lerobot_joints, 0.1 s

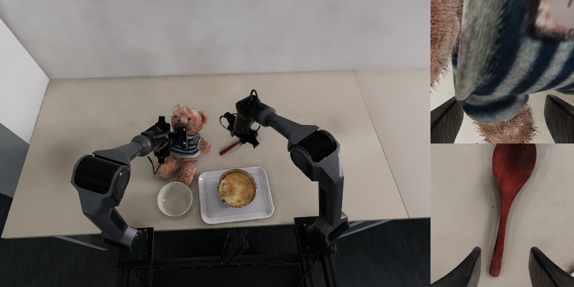R joints 34 118 -86 3 57 82, 358 -68 72, 5 5 -100, -79 -61 -7, 39. L joints -21 101 -48 35 21 42, 359 212 71, 46 5 -88, -89 4 -46, 69. Camera -120 47 945, 46 -3 -89, -4 -100 1
{"right_j1.pos": 33.7, "right_j2.pos": 118.2, "right_j3.pos": -86.4, "right_j4.pos": 3.2, "right_j5.pos": 57.5, "right_j6.pos": 82.0, "right_grip.pos": 39, "left_j1.pos": -21.4, "left_j2.pos": 100.8, "left_j3.pos": -48.1, "left_j4.pos": 35.2, "left_j5.pos": 21.1, "left_j6.pos": 41.7, "left_grip.pos": 69}

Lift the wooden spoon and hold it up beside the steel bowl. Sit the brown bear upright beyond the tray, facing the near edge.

{"right_j1.pos": 32.8, "right_j2.pos": 122.1, "right_j3.pos": -90.8, "right_j4.pos": 2.4, "right_j5.pos": 61.2, "right_j6.pos": 84.6, "right_grip.pos": 40, "left_j1.pos": -21.4, "left_j2.pos": 100.8, "left_j3.pos": -48.1, "left_j4.pos": 35.2, "left_j5.pos": 21.1, "left_j6.pos": 41.7, "left_grip.pos": 71}
